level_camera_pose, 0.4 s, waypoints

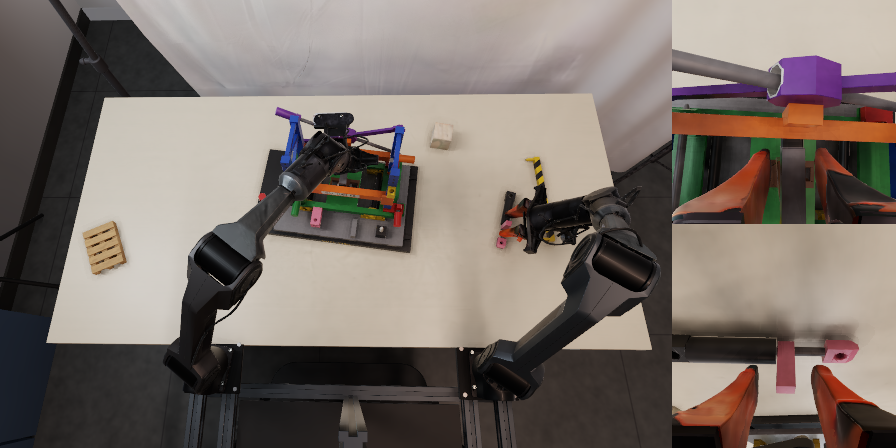R 393 939 326, -47 87 15, -30 0 -95, 41. L -5 829 446, 16 89 42, 99 -13 -10, 29. Camera 980, -3 94 33, 100 3 0
R598735331453587515470500405041 L499707361516589542599487490029

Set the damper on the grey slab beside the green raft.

R598736332453587515470500405000 L499707361516589542599487490030
